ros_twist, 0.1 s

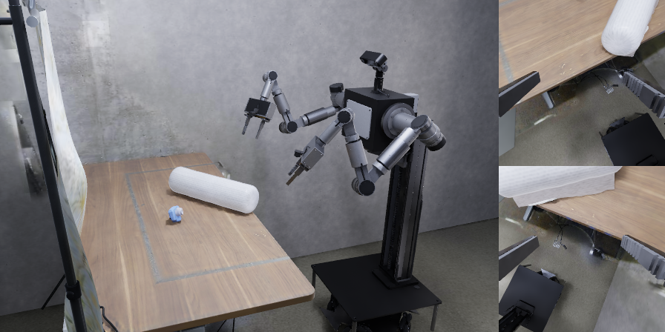R 602 -270 246, 43 21 -88, 43 -90 0, 92. L 604 270 222, 55 -26 -80, -43 -90 0, 92. Base. Head 0 46. Camera 1198 1730 841, -27 -90 -34, -96 28 0

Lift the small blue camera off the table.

right_twist: {linear: {x: 0.000, y: 0.000, z: 0.000}, angular: {x: 0.00, y: 0.00, z: 0.00}}
right_gripper: {position: 0.092}
left_twist: {linear: {x: 0.000, y: 0.000, z: 0.000}, angular: {x: 0.00, y: 0.00, z: 0.00}}
left_gripper: {position: 0.092}
cmd_vel: {linear: {x: 0.051, y: 0.002}, angular: {z: -0.03}}
head: {pan: 0.00, tilt: 0.00}
